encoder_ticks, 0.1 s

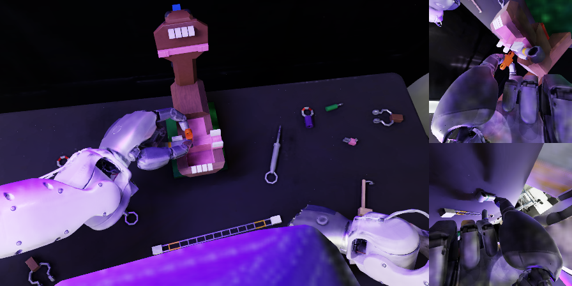R joints 13 -69 41 113 -115 -2 15, 252 -130 40, -22 49 -84, -91 -41 0, 32, tips -49 -71 195, -47 -115 200, -27 -77 97, -7 -80 92, 12 -87 82. L joints 105 -40 -43 101 -45 -42 1, 481 26 181, 11 -78 -62, 99 12 4, 18, tips -45 78 187, -44 111 193, -27 81 96, -7 82 90, 12 88 79. Camera 173 13 798, 42 -6 -91, -13 -99 0
2194,1260,2514,3330,736,2031,2213,32,-49,-71,195,-47,-115,200,-27,-77,97,-7,-80,92,12,-87,82,3237,1594,1555,3193,1532,1574,2062,18,-45,78,187,-44,111,193,-27,81,96,-7,82,90,12,88,79

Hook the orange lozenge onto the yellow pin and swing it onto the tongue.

2194,1260,2514,3330,736,2031,2213,34,-49,-72,195,-46,-114,200,-27,-77,97,-7,-80,92,12,-87,82,3236,1594,1555,3192,1532,1573,2064,2,-45,78,187,-44,111,194,-27,81,96,-7,82,90,12,88,79
